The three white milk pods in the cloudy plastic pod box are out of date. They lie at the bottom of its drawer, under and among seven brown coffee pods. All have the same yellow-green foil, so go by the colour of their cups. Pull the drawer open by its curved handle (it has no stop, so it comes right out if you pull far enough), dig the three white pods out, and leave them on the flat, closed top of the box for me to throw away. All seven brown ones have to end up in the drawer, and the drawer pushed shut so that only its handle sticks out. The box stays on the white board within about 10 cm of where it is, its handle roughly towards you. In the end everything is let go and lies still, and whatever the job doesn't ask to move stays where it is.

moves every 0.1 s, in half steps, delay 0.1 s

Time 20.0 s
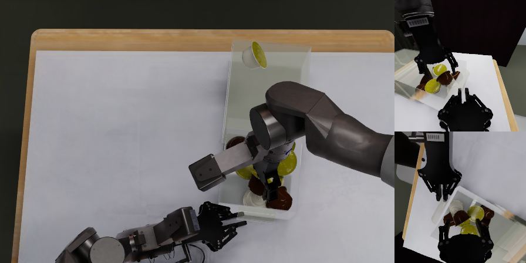C573 R526788315496599487463511592068e591685286 L520790296593526525526500403009e411731226

R500524496e490504505
R500514498
R500510500
R500514496
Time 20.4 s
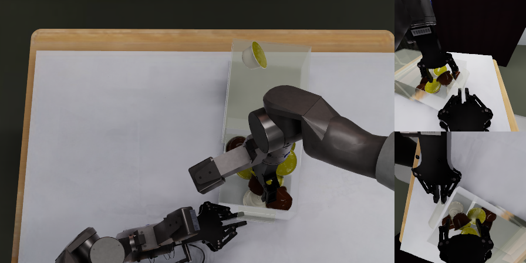C573 R526791314496599487463510592068e589686286 L520790296593526525526500403009e411731226

R500516496
R500516496
R500516498
R500510498502500498460
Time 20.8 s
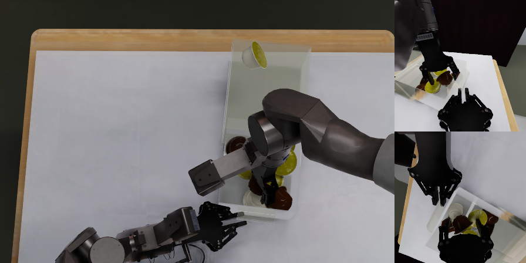C573 R526794314496599487463511592068e589687286 L520790296593526525526500403009e411731226

R500504500502500498460
R498502500500500500460
R500502500500500500460
R500502500500500500460
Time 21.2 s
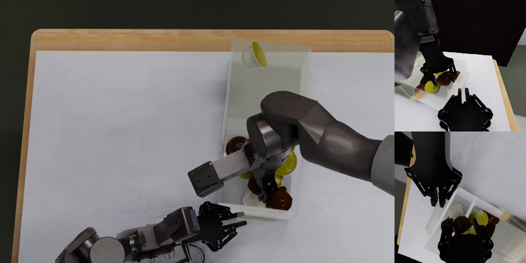C573 R526795314497599488463510592052e588688286 L520790296593526525526500403009e411731226

R500500500500500500460
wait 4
R500486500
R498470500
R500458502
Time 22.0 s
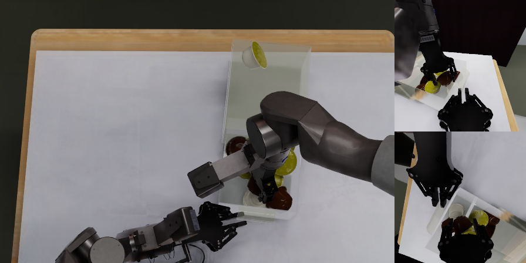C573 R526794313497599488463510592052e589687286 L520790296593526525526500403009e411731226

R502454504
R502448502
R502444504
R500464504
